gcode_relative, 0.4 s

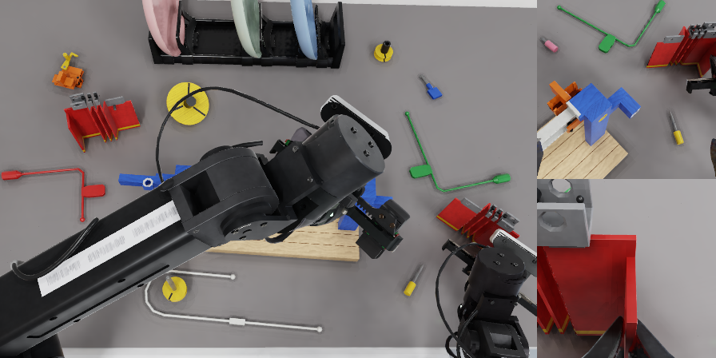R 224 -416 67, 64 -53 -55, -64 -77 -1, 4. L 229 -123 323, 39 -57 -72, -73 -67 13, 85. Camera -5 9 853, 42 -4 -91, 0 -100 4

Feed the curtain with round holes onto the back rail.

T1 G91 G1 X-0.2 Y-0.1 Z36.6 A-0.1 B-0.2 C-0.1 S0.0
T2 G91 G1 X0.0 Y0.0 Z0.0 A0.0 B0.0 C0.0 S85.8
